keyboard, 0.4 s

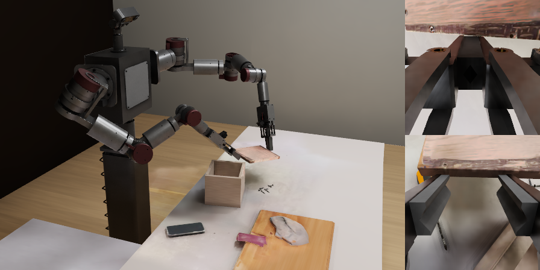R 143 771 1852, 63 69 36, 50 -1 -87, 45. L 314 772 1945, 10 89 -45, -48 43 76, 0. Camera 912, 0 34 94, 100 0 0

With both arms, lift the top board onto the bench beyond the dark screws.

R> d9 f13 w9 x1 L> d9 f17 w9
